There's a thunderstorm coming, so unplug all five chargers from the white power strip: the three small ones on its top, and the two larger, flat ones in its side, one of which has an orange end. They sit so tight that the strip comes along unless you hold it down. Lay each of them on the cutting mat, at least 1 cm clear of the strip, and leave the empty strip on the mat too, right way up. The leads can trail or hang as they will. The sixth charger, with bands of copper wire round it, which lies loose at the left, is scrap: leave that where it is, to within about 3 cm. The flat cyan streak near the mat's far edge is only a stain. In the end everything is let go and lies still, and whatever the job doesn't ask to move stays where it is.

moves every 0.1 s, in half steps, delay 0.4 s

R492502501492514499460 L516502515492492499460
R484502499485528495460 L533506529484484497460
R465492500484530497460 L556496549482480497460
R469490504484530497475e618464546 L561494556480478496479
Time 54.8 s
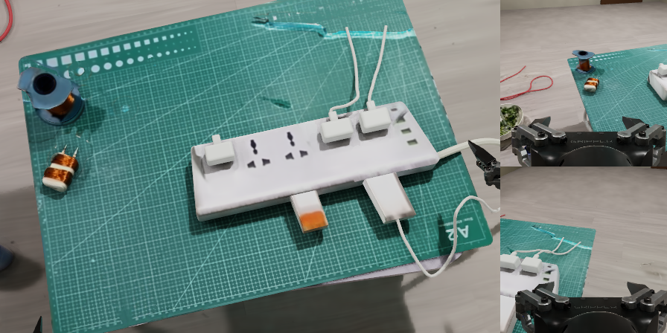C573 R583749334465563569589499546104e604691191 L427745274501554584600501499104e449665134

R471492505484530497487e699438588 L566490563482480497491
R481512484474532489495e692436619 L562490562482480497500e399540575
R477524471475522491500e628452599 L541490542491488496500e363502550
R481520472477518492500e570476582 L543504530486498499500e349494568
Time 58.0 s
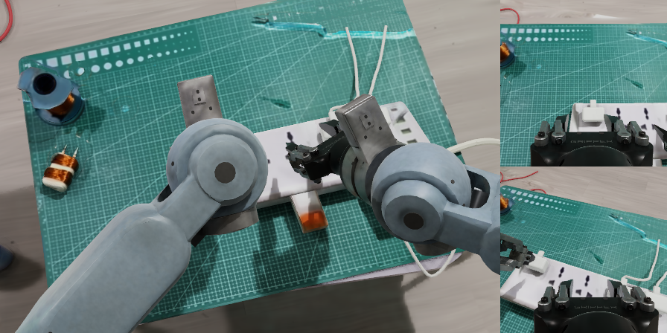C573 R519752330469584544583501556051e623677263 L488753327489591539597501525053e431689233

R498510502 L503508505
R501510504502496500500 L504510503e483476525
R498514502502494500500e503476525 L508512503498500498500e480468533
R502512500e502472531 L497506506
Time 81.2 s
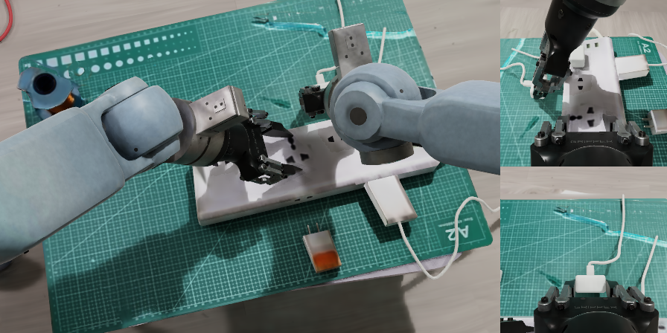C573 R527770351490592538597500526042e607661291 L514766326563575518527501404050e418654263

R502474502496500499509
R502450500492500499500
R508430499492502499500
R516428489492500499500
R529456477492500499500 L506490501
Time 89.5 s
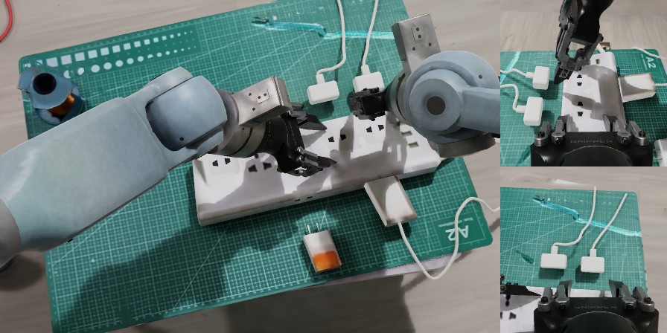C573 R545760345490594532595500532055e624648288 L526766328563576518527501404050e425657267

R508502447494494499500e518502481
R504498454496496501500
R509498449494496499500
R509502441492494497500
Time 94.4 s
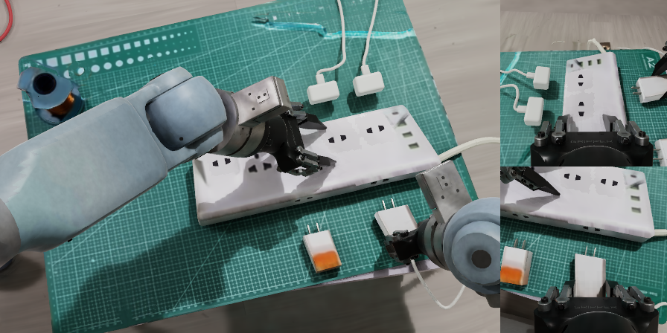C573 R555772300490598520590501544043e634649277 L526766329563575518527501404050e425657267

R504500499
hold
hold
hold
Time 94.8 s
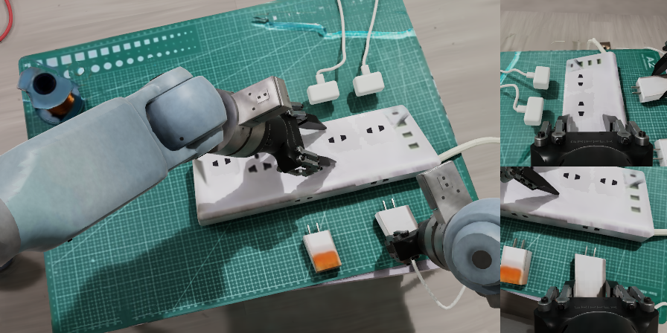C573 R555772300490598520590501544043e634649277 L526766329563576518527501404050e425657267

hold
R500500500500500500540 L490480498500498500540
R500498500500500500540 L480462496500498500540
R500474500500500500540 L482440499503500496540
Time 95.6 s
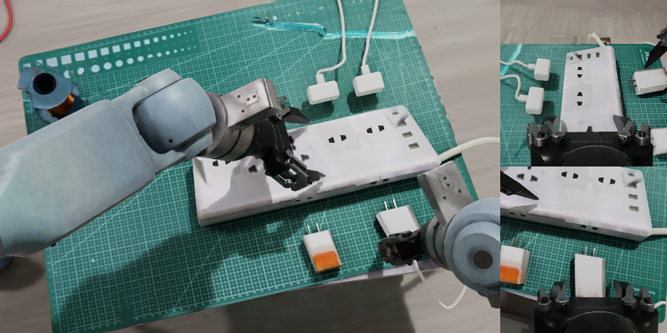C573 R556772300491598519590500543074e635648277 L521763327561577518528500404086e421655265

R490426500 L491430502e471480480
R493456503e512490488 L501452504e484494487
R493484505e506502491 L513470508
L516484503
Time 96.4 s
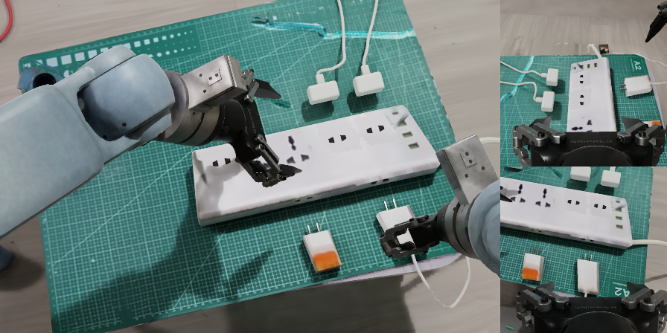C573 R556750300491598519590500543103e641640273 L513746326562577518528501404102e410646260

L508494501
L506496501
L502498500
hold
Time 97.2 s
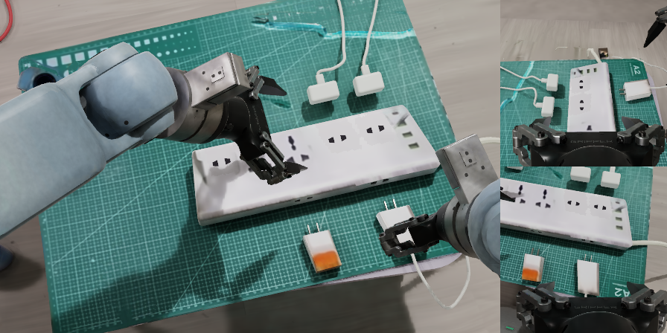C573 R556750300491598520590500543103e641640273 L515745326563575519527501404102e410646260

hold
hold
hold
hold
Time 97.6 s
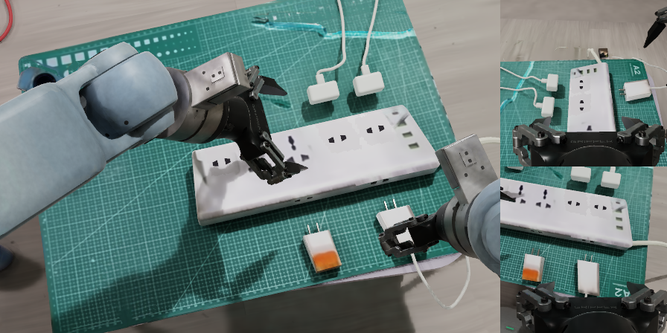C573 R555750300491598520590500543103e641640273 L515745326563575519527501404102e410646260

hold
hold
hold
hold
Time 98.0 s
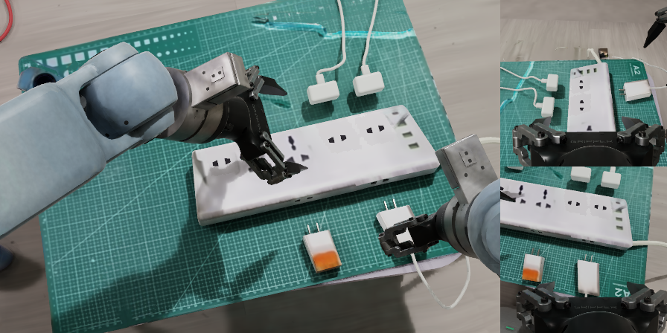C573 R555750300491598520590500543103e641640273 L515745326563575519527501404102e410646260

done
